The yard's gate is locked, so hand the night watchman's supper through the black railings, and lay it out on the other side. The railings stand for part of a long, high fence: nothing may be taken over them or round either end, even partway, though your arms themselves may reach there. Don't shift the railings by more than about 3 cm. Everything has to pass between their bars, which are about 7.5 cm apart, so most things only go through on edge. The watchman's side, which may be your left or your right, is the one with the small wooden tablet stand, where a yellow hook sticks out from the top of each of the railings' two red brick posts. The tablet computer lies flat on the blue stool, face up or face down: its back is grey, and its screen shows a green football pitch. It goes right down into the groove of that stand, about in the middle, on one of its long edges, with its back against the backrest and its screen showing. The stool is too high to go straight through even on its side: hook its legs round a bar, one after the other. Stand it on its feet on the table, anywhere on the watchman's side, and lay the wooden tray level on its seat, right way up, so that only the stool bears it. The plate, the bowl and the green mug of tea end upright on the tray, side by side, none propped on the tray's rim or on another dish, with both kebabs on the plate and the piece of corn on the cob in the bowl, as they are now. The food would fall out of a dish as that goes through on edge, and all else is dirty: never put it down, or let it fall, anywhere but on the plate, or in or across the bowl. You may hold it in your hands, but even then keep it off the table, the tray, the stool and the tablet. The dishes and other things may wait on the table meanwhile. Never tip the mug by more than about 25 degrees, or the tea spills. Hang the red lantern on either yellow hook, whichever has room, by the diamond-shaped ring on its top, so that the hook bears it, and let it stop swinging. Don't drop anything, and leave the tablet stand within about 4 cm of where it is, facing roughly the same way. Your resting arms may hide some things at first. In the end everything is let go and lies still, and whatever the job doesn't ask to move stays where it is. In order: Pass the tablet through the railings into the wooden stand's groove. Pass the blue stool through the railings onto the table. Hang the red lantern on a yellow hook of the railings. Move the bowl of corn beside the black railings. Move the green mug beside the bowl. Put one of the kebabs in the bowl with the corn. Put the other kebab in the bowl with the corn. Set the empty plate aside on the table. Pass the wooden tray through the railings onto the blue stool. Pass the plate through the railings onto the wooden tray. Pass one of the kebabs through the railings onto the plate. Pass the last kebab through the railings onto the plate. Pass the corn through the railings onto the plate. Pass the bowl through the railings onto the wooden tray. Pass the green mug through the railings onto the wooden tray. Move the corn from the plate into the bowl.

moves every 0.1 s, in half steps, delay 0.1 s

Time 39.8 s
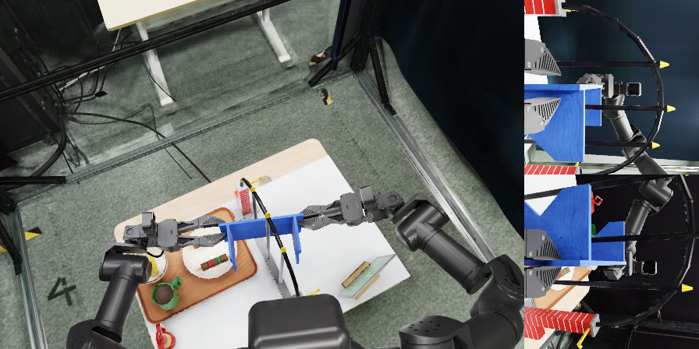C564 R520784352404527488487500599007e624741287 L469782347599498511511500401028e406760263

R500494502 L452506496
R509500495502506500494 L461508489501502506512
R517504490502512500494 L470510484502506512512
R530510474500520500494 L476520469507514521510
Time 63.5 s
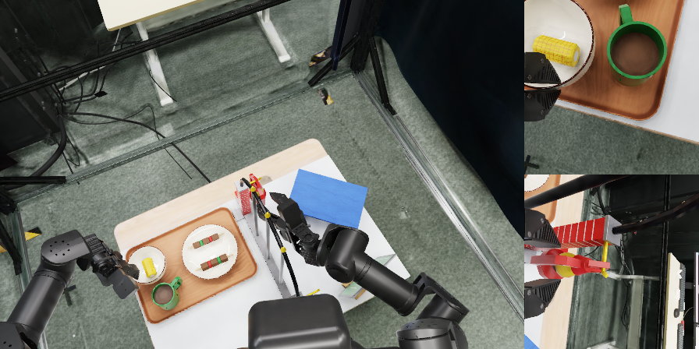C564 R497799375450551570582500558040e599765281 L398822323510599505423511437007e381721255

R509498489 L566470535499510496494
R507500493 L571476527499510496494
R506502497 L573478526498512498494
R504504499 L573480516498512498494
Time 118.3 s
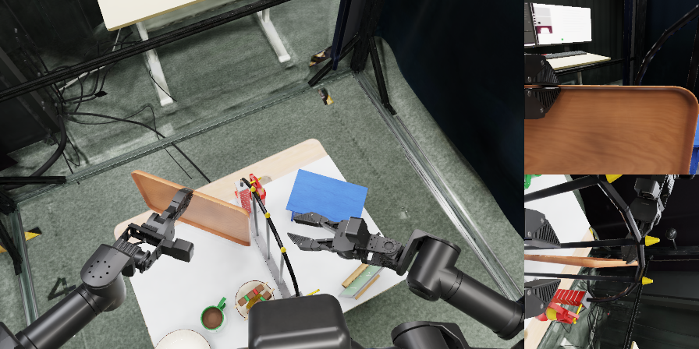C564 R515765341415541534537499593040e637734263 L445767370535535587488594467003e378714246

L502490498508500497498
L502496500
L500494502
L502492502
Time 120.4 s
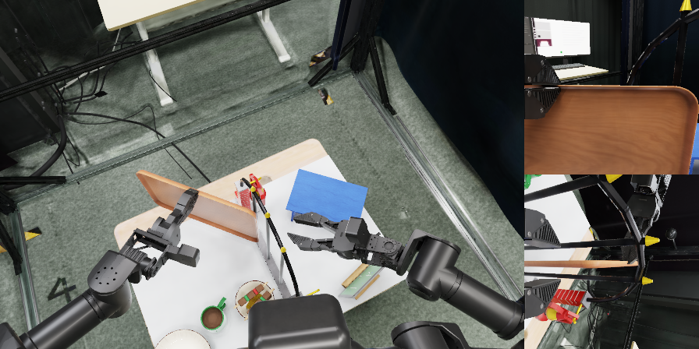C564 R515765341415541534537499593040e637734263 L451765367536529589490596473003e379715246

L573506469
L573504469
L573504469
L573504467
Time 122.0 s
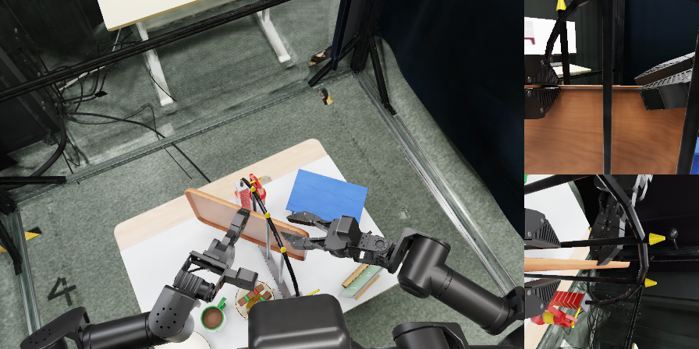C564 R511767342415541534537500593040e634739266 L485765353538529588491596473003e388738258

R487504506
R487504506
R489506507
R489504507
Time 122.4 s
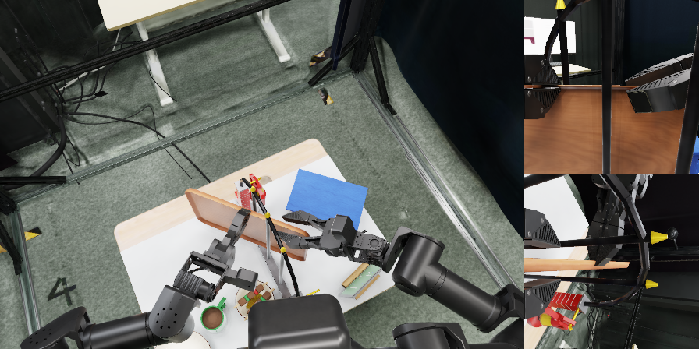C564 R508768343415541534537499593040e631742268 L485765353538529588491596472003e388738258

R493502505500500500460
R497500504500500500460
R502500502500500498469
R498500498500500500486
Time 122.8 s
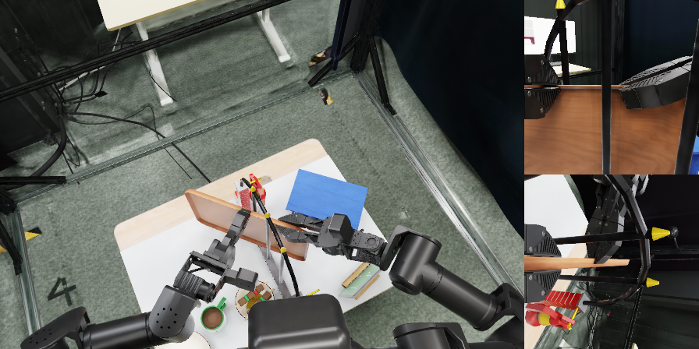C564 R507769344415541534537499593015e630744269 L485766353538529588491596472003e388738258

R498500498500500500485
R498500498500500500485
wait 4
L498500500500502500520
L498500500500502498520
L498498500500500500517
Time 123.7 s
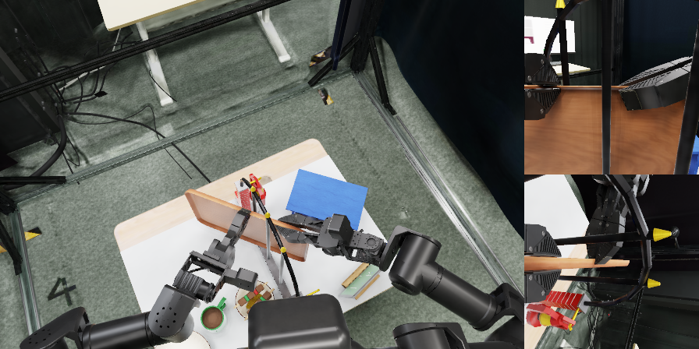C564 R507769344415541534537499593015e630744269 L485765353538529588491596473010e387738258

R500494502 L496504497500498502507
R500494502 L494502481
R500494502 L489498464
R500494502 L483496457
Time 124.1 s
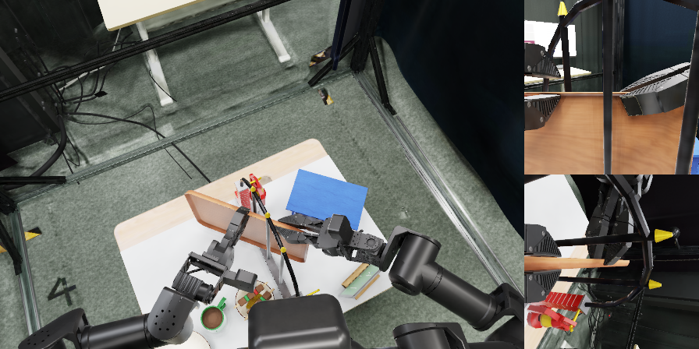C564 R507769344415541534537500593015e630744269 L484764352538527588491596474021e387737257

R499496504 L483498459
R520496501500494500490 L488510468490498499500
R539496497500490500490 L493522477484494500500
R563498498500488498490 L494540481476488501500
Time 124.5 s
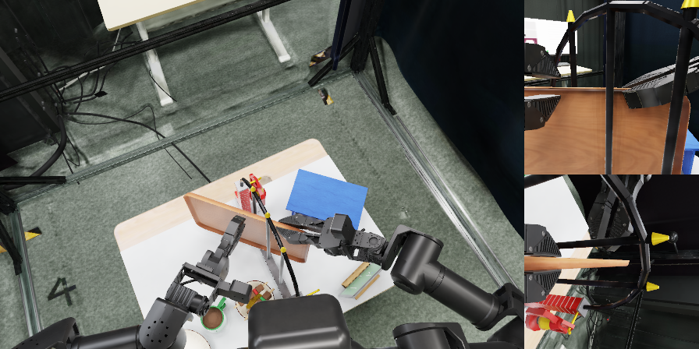C564 R509768343414541531534500594015e632741268 L481763345536530588491595471021e385734253

R573498495500484498490 L499558480469486502500
R579496500500484498490 L497566479464484501500
R578496504500488498490 L490570481462484501500e537554523
R578494504500490498490 L484566482464484501500e532544516
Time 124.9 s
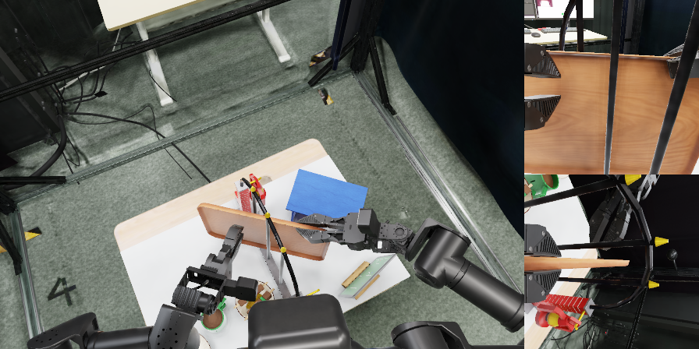C564 R522766342411540520522500598015e639729265 L480773342527549583495586450021e389741258

R578492504500488498490 L478568483462482501500
R577488510500490498490 L476564481462484499500
R575486514500492500490 L474558482464486497500
R575482514502494500490 L466556481464486497500e509514493
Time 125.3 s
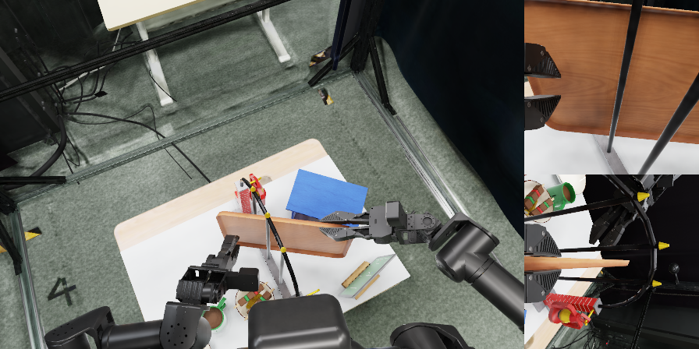C564 R537764342410541511513500599015e641724260 L476786338518570569502570428021e394747261

R575482516502494500490 L464552483462486497500e508516487
R573478516500496500490 L463556477460486495500
R573478514500496500490 L460550479463486493500
R573478514 L455548474463486491500
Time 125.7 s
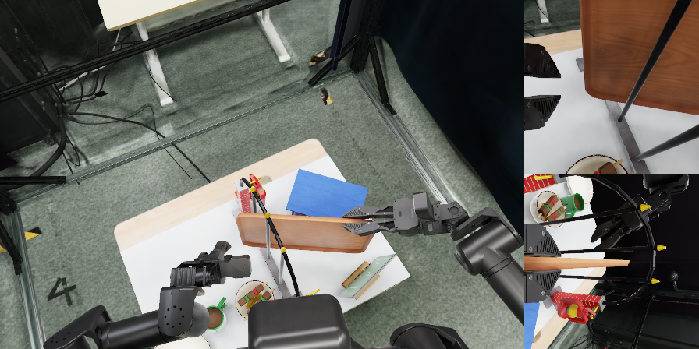C564 R551761343409542506507500600015e641725256 L469797334516586549511548413021e395749260

R573478514502498500490 L449546475463486491500
R573476510 L447544473463486491500
R574476508 L447542471463486491500
R559472508500502502490 L444540468463486489500
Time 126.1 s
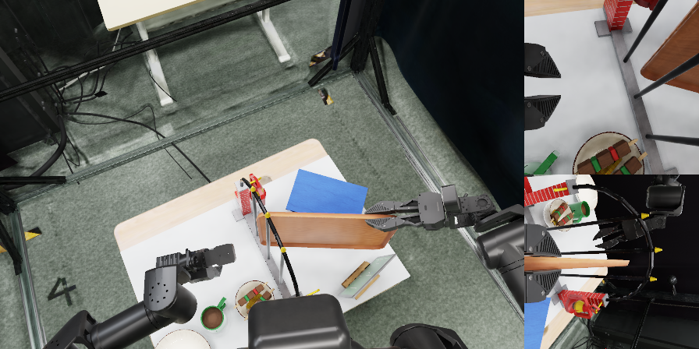C564 R565756344409542504504500600015e641725255 L461806328519595526522522405021e393749256

R545466508 L442540466463486489500e494500469
R536462521492504515490 L440538464465484487500e494500469
R535462537486508526490 L447538461464484485500
R538482545484510530490 L441534458464484485500
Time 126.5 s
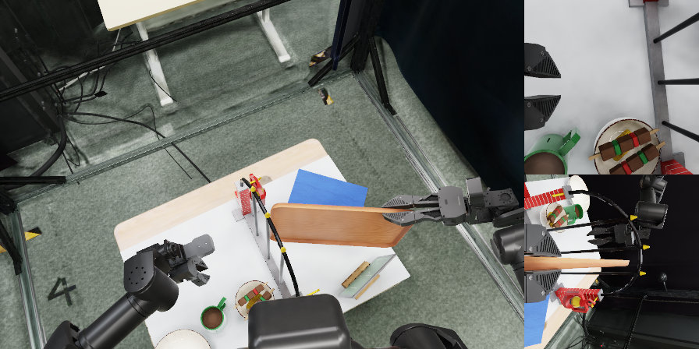C564 R573750346406535504506504600015e641725255 L451813321527596504531495405021e392748250

R538496547484510532490 L439532458466482485500
R538512545483510534490 L439528456468482484500
R539516543483512534490e485530534 L440526454468482484500
R537524541482514532490e478544527 L440524452468482486500
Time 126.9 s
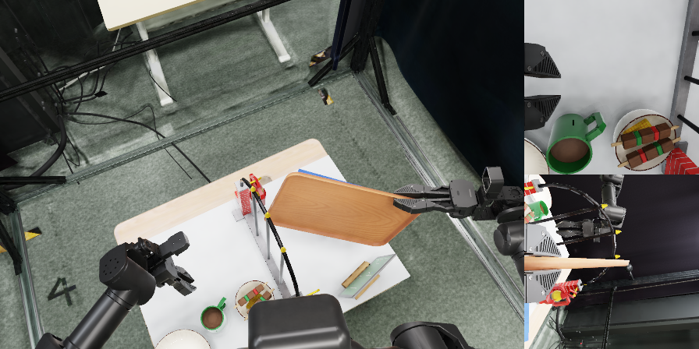C564 R581749355401512508510518598015e640727262 L440819313539591486539470413021e390746246

R535522539483514534490 L442524450470480486500
R534526537483516534490 L444520448472480484500
R532530536481518534490 L443518444472478484500
R528534530481518534490 L445516444472478486500
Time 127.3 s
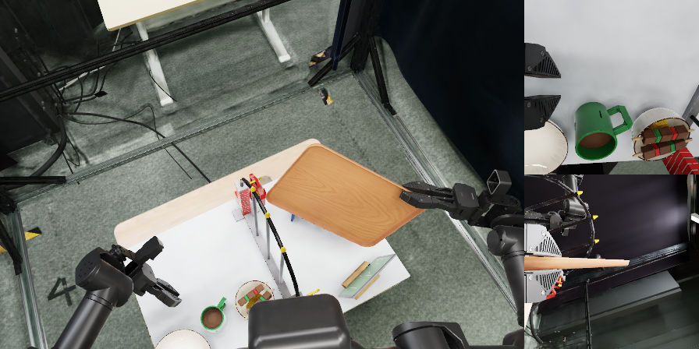C564 R588755362402491518514533593015e635736267 L430823304552582475545449427021e389744243

R527536526482518532490 L447514443473478488500
R523540523480518532490 L451510443475478489500e484472486
R521542521478520529490 L453510443477478489500e483470488
R518546516476522527490 L453510443479478493500
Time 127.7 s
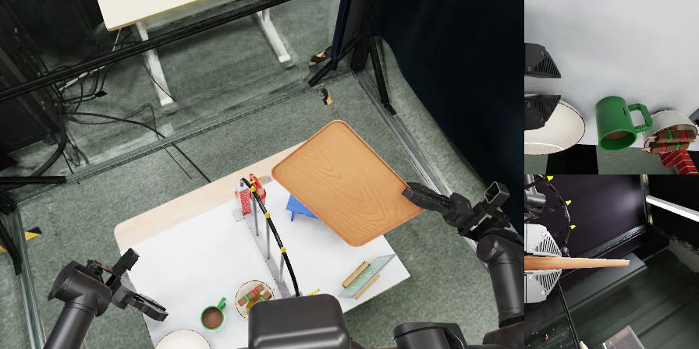C564 R593763367409474533517549586015e629745267 L420825294563572471549433444021e387741239

R517548512476520527490 L463508443479478493500
R513552508475520525490 L466504449482480496500
R509552505471520522490 L472502452484482496500
R504552499469518520490 L475502456486484496500
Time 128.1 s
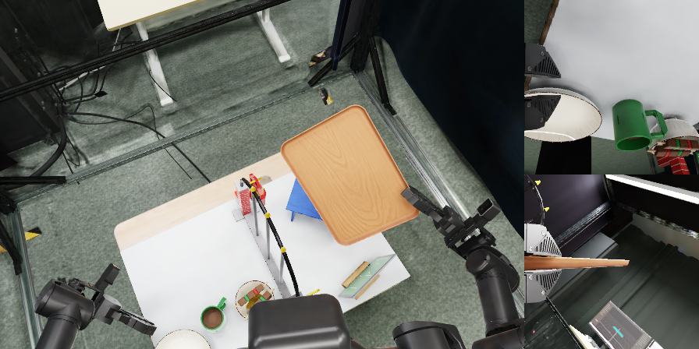C564 R595773370421466552519566572015e625751263 L413826284571565472553425461021e386738236

R499552496469516518490 L479502459486486496500e489474492
R493552495466512516490 L485502462488486498500e488472496
R487550492464510515490 L485504462488488500500
R483544492464506513490 L495504465488490498500
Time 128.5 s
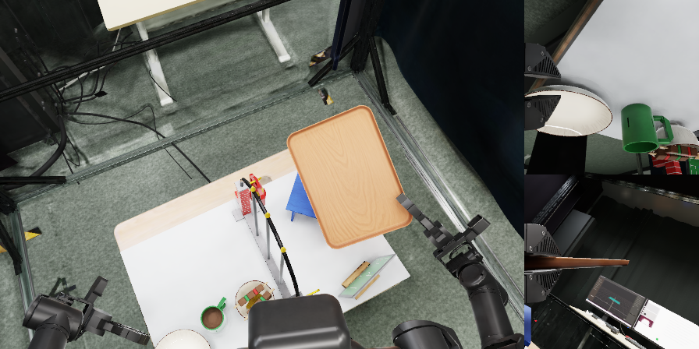C564 R594784371432473568518584552015e624753255 L410827277574562474555422472021e384734234

R477544489464502513490 L495502473490492499500
R475540493464498511490 L500502482494494499500
R472536494464496509490 L504504486494496499500
R472530496469492508490 L503502492
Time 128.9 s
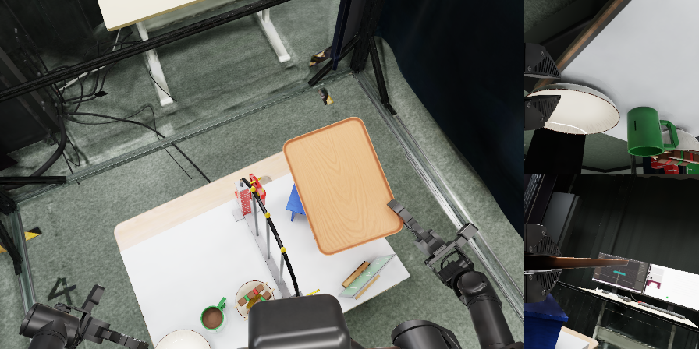C564 R590794370435487574511596527015e624753251 L410828272576560475556420479021e384733232

R474524499475490509490 L504500497
R486512502485494506490
R491508505489496505490
R491510505489494505490
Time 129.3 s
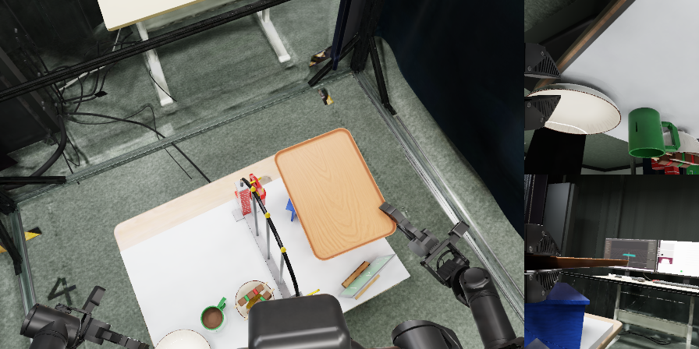C564 R585800369431496573505599511015e625752253 L410828272576560474556420480021e384733232

R491508505489494505490 Le495490505
R495506505493496505490e494506515 Le495490505
R496506503494498503490e492508513 L494500497
R495506505496498503490
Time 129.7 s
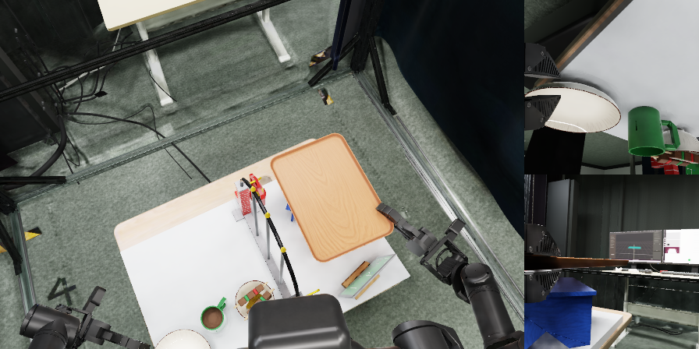C564 R583803370429500570503600504015e625752257 L411828271577559474556419481021e384733233

R497502506497500506490
R497506504
R500504502
hold
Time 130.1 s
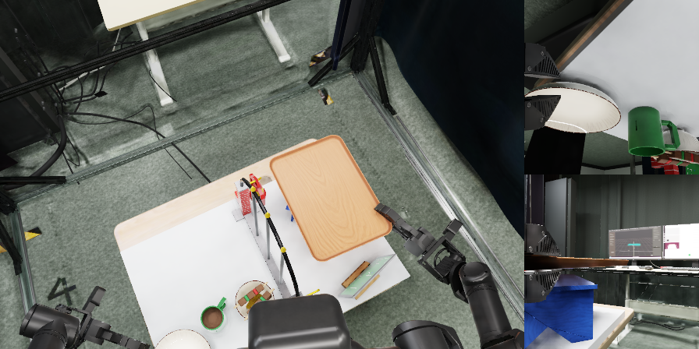C564 R583805370429500570501600501015e624753258 L410828272577559474556419481021e383732233

R500494502
R500494500
R500494500
R500496500
R500496500
R500496500
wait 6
R500508500 L510510497
R502518500498502498490 L523518493
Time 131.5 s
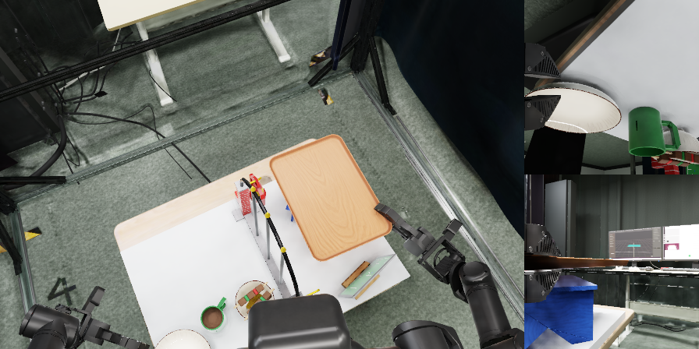C564 R583804370429499570500600502015e624754258 L410828271576559474556420481021e384733233

R500526500 L536522491
R502528500501502496490 L538522489
R502526500 L530518490
R502524502500504498490 L523514493
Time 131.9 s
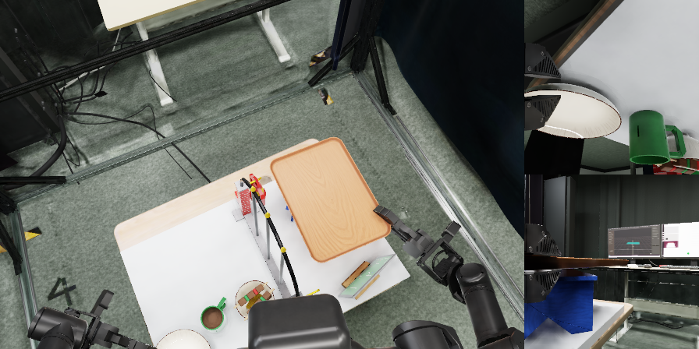C564 R583809370429500571502600502015e622755259 L415832270576560474557420481021e385735232

R500514502500504498525 L517510496
R500508500500502498525 L516508498
R500506498498500498523 L510504499500500500478
R503508496498500498510 L506502501500500498478
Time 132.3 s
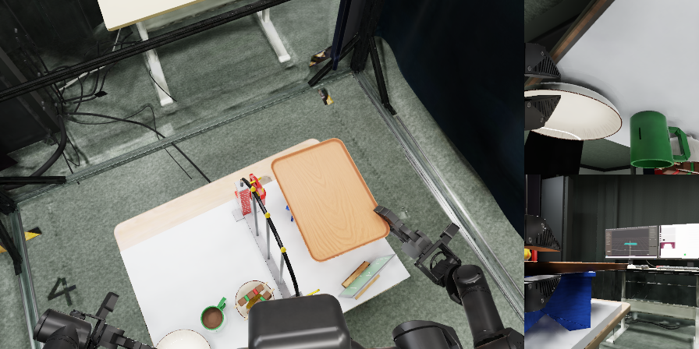C564 R583810371431499572502600503034e622756259 L418834268576559474556420481018e386736231

R514510482 L504500503500500498485
R528512469 L506498503500498498490
R542514455 L506498503500498498490
R549514446 L506498503500500498490
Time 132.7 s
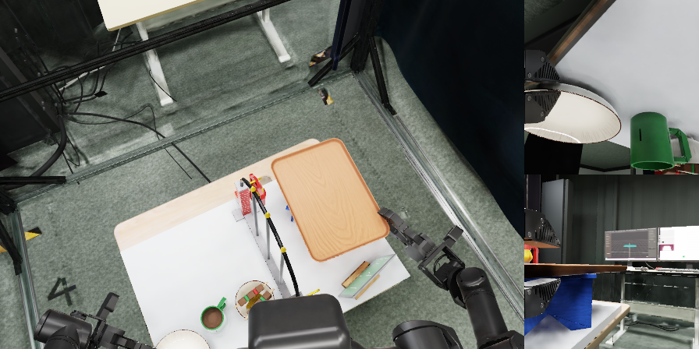C564 R586809367431498572501600503039e623754257 L418835268576560474557420481010e386736231

R554516441495500495500 L506480503502500498490
R554514441495498495500 L506462501503498496490
R543502445505496493485 L512460500504494484490
R533494450514494488485 L523470497506490472490
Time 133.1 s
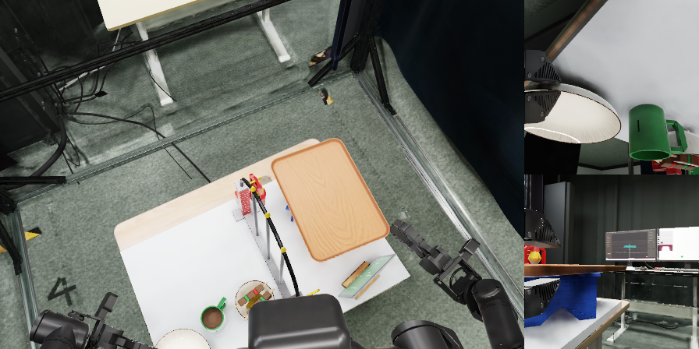C564 R596808357431498572501600504038e627750252 L419831269578558476555419481010e385734229

R503478460522492485488 L531480496508486467490
R482464467529490482495 L532484502509486465490
R461458473531488482500 L531484508513486465490
R453462476531488482500 L532484516517484466490
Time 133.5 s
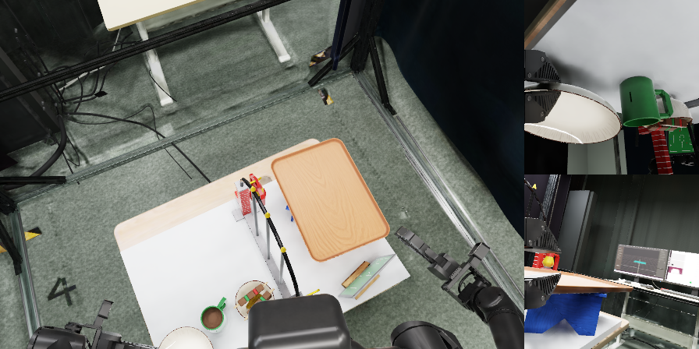C564 R596801350426492567510597523025e629747246 L424827268591540486537409480010e388738226

R444464481531488482500e488508466 L531480522520484468490
R442468482531488482500e486510470 L533478526522486471490
R442468484531490482500 L532472532527486475490e517522492
R439472486531490482500 L531468538533486478490e513516492
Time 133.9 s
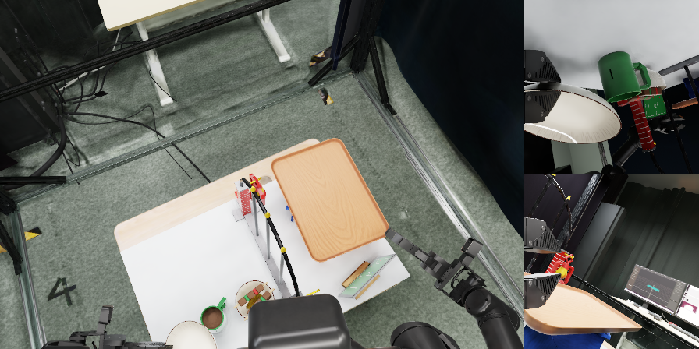C564 R584792347419487557518587546025e628747241 L431823272598521500520407469010e393746223

R435476485531490482500 L530468534534488484490
R433478485531488480500 L534464535534488486490
R432482483531488480500 L531458540535488493490
R431484485531490482500 L531456542537488497490
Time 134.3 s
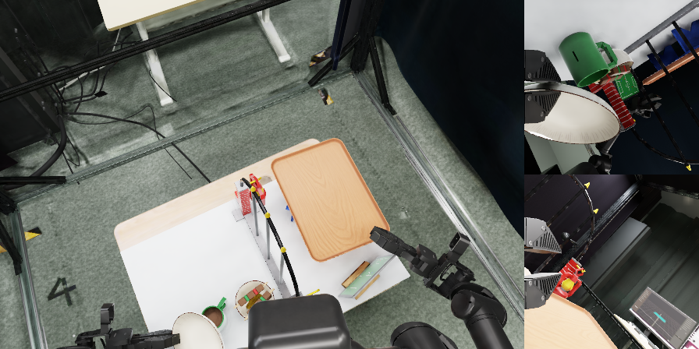C564 R571786344413486547524571566025e626749238 L436817280599510513515415449010e396748219

R431486485531490482500 L529454540538488501491
R431484487533490480500 L527454538538486503491
R433486487533490480500 L525454538536484505491e506488471
R433488487531490482500e478522501 L525454538535484507491e506486469
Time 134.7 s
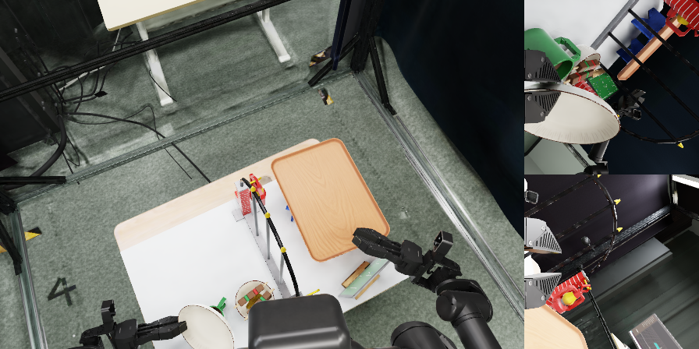C564 R558782341408488537526549583025e623751238 L442809288596508525524432431010e399748213

R437492490528490484500e479522503 L526454532533484510491
R441490492528492484500 L526452534531480512491
R447494491526494485500 L526452532529478512491
R451494490526494487500 L524452531529478512491
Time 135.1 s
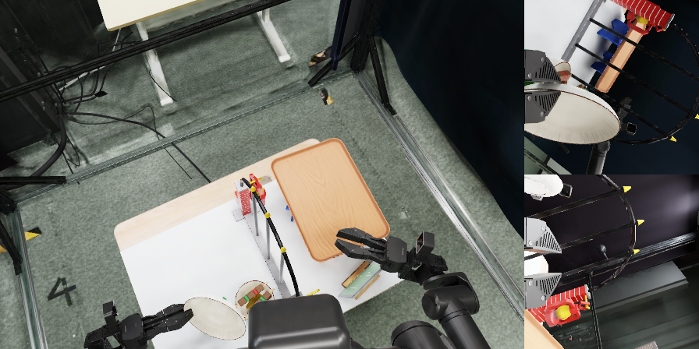C564 R546780338404492528525528593025e620755238 L446801295591509540539451422010e401746206

R457498492522494487500 L525452527528478514491
R458498495520494488500 L523452527526476514491
R464500495517496490500 L523452527525474511491
R468500496515496492500 L523454525525472511491
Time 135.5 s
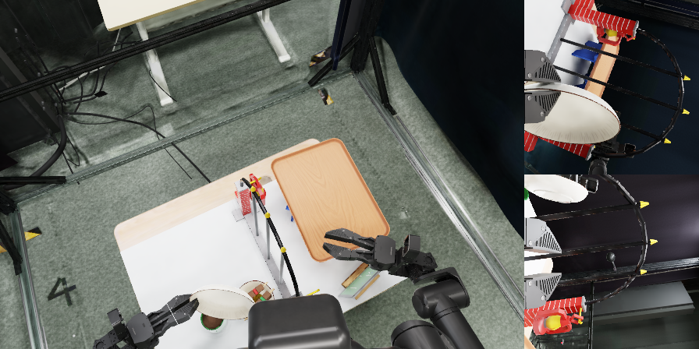C564 R537779336403497522522511597025e619757240 L450794302582510557557471423010e407745197

R472500496513496492500 L523454523523470511491
R476500499511498493500 L523454523521470511491
R482502502509500495500 L524456519519472509491
R486504502506500497500 L520460517517476506491
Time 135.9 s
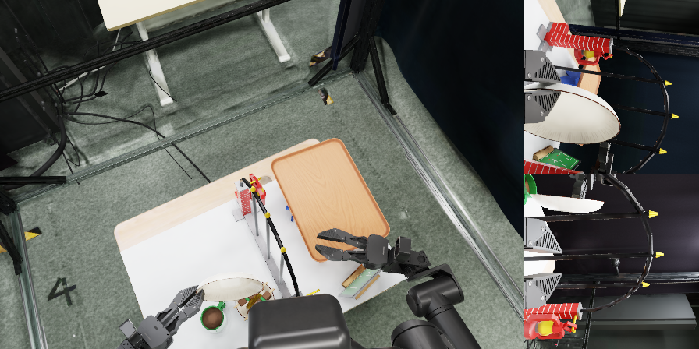C564 R532778335402499520520502598025e618758241 L455787306567508574574488434010e417745189

R490502501 L515474510512486502491
R496504501 L511478509510488501491
R498504502 L511478509510486503491
R498506502 L513476508508488501491
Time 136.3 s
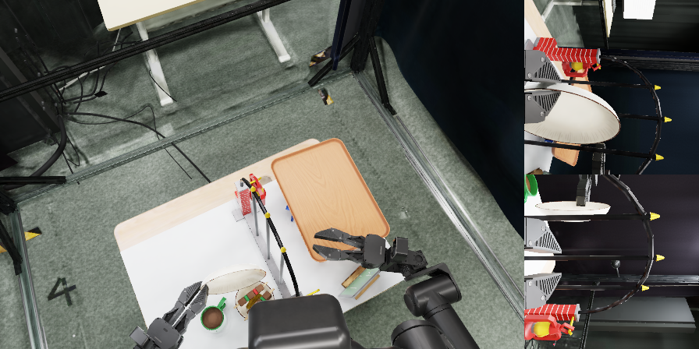C564 R531778335402500519519500598025e617758242 L457783308557505582582495443010e425746185

R500506502 L511480508508490501491
R500506502 L511480508508490501491
R500506502 L511482508508490501491
R500506502 L511484508506494499491
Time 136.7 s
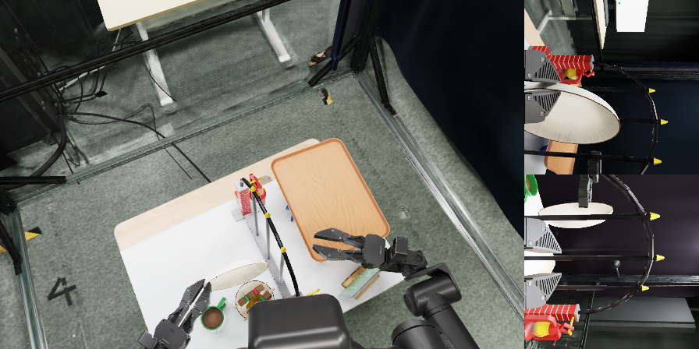C564 R531778336402500519519500598025e617758242 L459781309551502586586498449010e430746183

R500506502 L509486507506494499491e500502502
R500504500 L505486507506496501491e494500503
L506490501
L502494500
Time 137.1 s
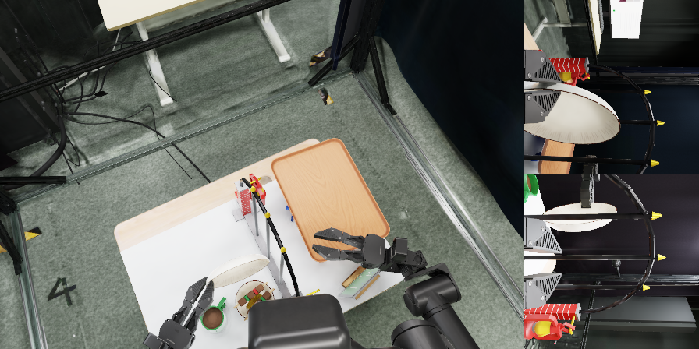C564 R531778336402500519519499598025e617758242 L461780310548500588588500452010e431746182

L502492500
L502492502
L502492502
L502492502
L502492502
L502492502
L500492502
L500494502
hold
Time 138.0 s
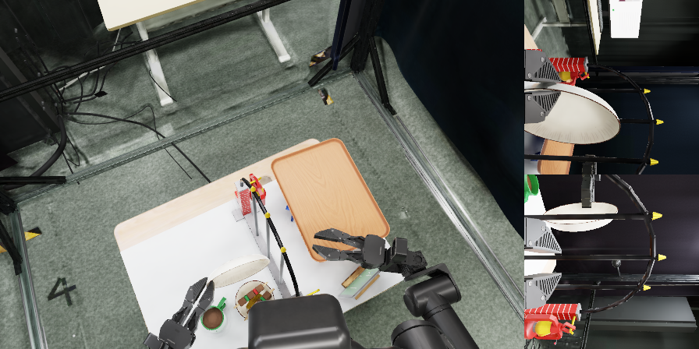C564 R531779336402500520520499598025e617758241 L461780310548500588588500452010e431746182

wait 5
L500498498498496498491
L501498496494492497491
L520500503494494497491
L539502511e496502503
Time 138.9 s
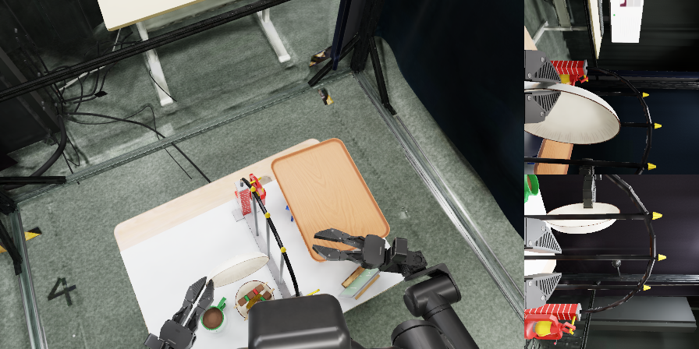C564 R531779336402500520520499598025e617758241 L461779310545501589589498455010e433746181

L552500521e492514511
L561500524
L563498526
L561496528
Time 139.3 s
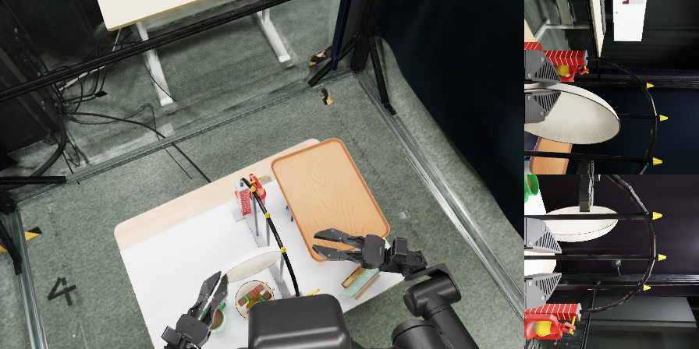C564 R531779336402500520520499598025e617758241 L471779315545502589589498455010e433748183

L561496528e501526520
L561496528e495526524
L554498519
L542498516
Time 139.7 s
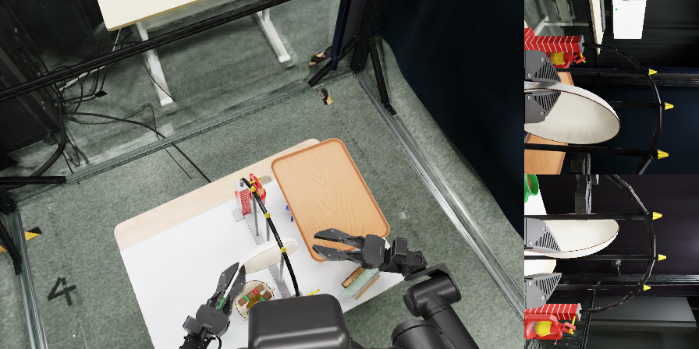C564 R531779336402500520520499598025e617759242 L482779320545501589589498455010e435753187

R485500504 L523498509
R473500507 L510498503e481502510
R469498506 Le475498507
R473496505
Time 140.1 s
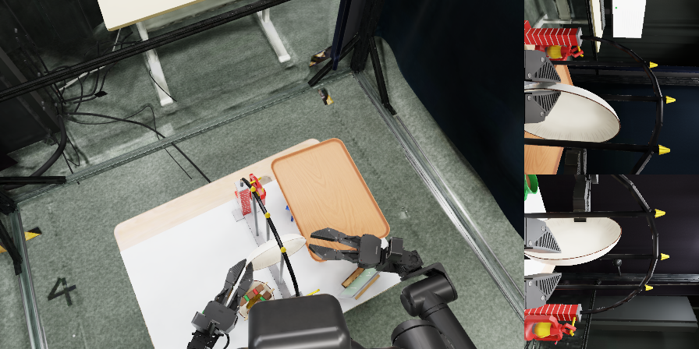C564 R528779336402500520520500598025e616759242 L486779322545501590589498455010e435755189

R479496505
R483496504
R485498504
R485498504
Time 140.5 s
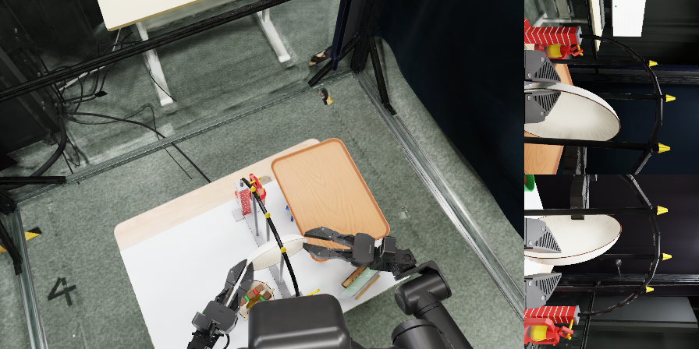C564 R524779337402500520520500598025e614761243 L487779322545501589589498455010e433755189

R483498504 Le487498504
R483496504 Le487498504
R490496503500498500475
R496496501500498500475
